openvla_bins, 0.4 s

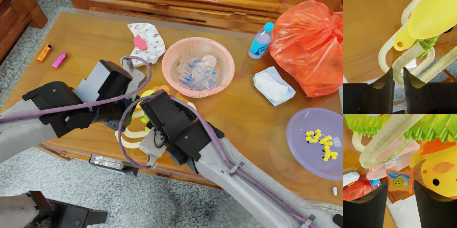R 18 -26 598, -9 -26 96, -80 -56 -23, 44. L -128 15 600, 27 -4 96, 86 46 -22, 17. Camera 705, 0 -43 -90

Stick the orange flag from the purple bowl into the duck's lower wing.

128 130 125 127 128 127 154 128 128 128 128 128 128 30
